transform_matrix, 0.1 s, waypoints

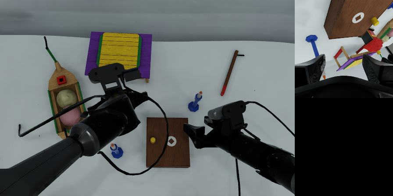R 350 -108 128, 50 59 -64, -44 80 40, 69. L 401 109 152, 47 15 -87, -33 94 -1, 24. Camera 163 18 791, 36 2 -93, 6 -100 0
right matrix: -0.751 -0.436 0.496 0.350 -0.077 0.804 0.589 -0.108 -0.656 0.404 -0.638 0.128; gripper: 0.069
left matrix: -0.819 -0.331 0.470 0.401 -0.293 0.944 0.153 0.109 -0.494 -0.012 -0.869 0.152; gripper: 0.024

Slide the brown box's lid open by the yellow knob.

right matrix: -0.821 -0.210 0.530 0.356 0.093 0.868 0.488 -0.104 -0.563 0.450 -0.693 0.120; gripper: 0.063
left matrix: -0.821 -0.331 0.465 0.399 -0.291 0.944 0.158 0.107 -0.491 -0.006 -0.871 0.150; gripper: 0.026
